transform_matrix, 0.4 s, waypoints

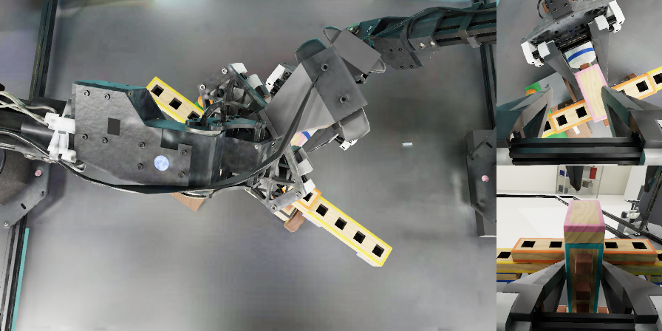R 7 -41 190, -83 56 4, 55 82 15, 31. L 2 -31 284, 41 -30 -86, -82 -52 -21, 50. Camera -167 -22 774, 25 5 -97, 3 -100 -4
right matrix: -0.049 0.555 -0.831 0.007 -0.144 0.819 0.555 -0.041 0.988 0.146 0.040 0.190; gripper: 0.031
left matrix: 0.386 -0.824 0.415 0.002 -0.796 -0.524 -0.302 -0.031 0.466 -0.214 -0.858 0.284; gripper: 0.050

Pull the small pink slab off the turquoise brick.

right matrix: -0.056 0.565 -0.823 0.048 -0.171 0.807 0.566 -0.068 0.984 0.172 0.051 0.191; gripper: 0.000
left matrix: 0.511 -0.622 0.593 0.018 -0.593 -0.755 -0.280 -0.062 0.622 -0.209 -0.755 0.279
